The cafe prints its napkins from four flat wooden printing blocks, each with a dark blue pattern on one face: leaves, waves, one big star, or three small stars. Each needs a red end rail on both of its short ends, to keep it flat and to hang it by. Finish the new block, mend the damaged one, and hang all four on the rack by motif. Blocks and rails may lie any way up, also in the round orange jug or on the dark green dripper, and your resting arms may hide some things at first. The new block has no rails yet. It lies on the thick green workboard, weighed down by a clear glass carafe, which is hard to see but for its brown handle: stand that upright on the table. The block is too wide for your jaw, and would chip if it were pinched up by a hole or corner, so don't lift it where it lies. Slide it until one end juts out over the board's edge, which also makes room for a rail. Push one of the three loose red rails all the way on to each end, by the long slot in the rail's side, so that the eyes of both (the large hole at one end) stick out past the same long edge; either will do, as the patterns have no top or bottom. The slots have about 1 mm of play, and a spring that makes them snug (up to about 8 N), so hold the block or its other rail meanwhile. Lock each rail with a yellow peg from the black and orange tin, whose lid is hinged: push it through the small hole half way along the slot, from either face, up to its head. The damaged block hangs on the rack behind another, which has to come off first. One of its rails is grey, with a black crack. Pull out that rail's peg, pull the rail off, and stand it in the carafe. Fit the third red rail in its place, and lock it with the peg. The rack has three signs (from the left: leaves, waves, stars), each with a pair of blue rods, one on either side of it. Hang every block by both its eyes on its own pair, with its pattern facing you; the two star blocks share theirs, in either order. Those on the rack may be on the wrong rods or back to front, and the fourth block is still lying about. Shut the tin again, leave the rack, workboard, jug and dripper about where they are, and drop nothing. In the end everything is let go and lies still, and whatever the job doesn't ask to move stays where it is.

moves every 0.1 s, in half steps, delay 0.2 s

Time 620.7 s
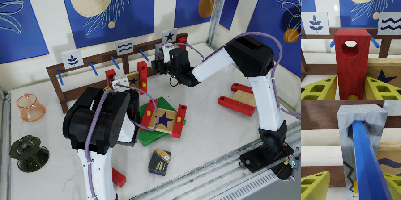C545 R512644464458524588590499543056 L467633404455502589589501545033

R504510506498494495500
R505512504498494495500
R503510503498494495500
R502510501498496495500
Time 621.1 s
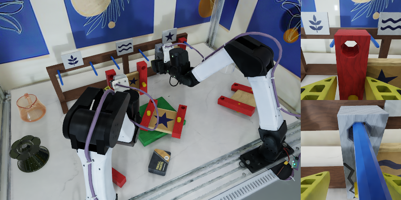C545 R512644465458523588590499544056 L467633404455502589589501545033

R499510497
R499508497
R501508498
R501506498
